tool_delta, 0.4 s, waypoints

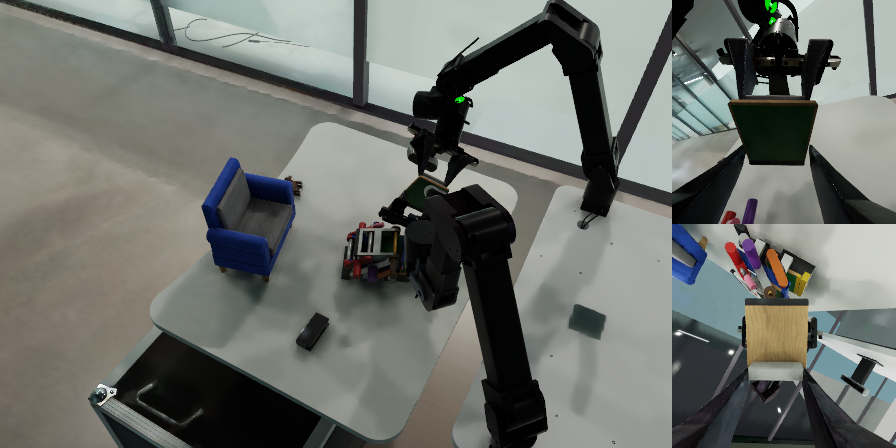R 195 852 882, -31 36 -88, 88 47 -11, 57. L 167 901 863, 9 7 99, 88 46 -11, 70. Camera 1024, 0 75 66, 100 0 0

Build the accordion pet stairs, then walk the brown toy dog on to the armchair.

R500501500500500500517 L500500500500500500459
